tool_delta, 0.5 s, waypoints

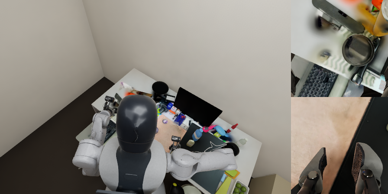R 288 1259 376, 22 70 68, 97 -7 -24, 38. L -232 1101 653, 19 58 79, 97 2 -25, 121. Camera 1332, 2 82 57, 100 -3 0

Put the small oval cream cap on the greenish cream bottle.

R512340501520442467499
